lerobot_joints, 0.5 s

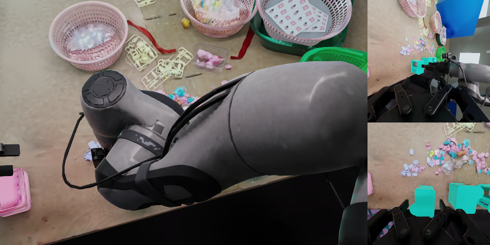R joints 29 8 13 -136 -4 145 45, 382 36 119, 2 0 -100, -1 -100 0, 88. L joints 43 -7 -20 -143 -55 95 50, 395 244 257, 0 -87 -49, 0 -49 87, 88. Camera 67 -2 955, 41 -12 -90, -27 -96 0
{"right_j1.pos": 28.7, "right_j2.pos": 8.2, "right_j3.pos": 12.9, "right_j4.pos": -135.8, "right_j5.pos": -4.0, "right_j6.pos": 144.7, "right_j7.pos": 44.6, "right_grip.pos": 100, "left_j1.pos": 42.7, "left_j2.pos": -7.4, "left_j3.pos": -19.6, "left_j4.pos": -143.1, "left_j5.pos": -54.8, "left_j6.pos": 95.3, "left_j7.pos": 50.4, "left_grip.pos": 100}

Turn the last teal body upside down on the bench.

{"right_j1.pos": 28.7, "right_j2.pos": 5.0, "right_j3.pos": 13.3, "right_j4.pos": -134.9, "right_j5.pos": -1.3, "right_j6.pos": 139.8, "right_j7.pos": 42.0, "right_grip.pos": 100, "left_j1.pos": 42.7, "left_j2.pos": -7.4, "left_j3.pos": -19.6, "left_j4.pos": -143.1, "left_j5.pos": -54.8, "left_j6.pos": 95.3, "left_j7.pos": 50.4, "left_grip.pos": 100}
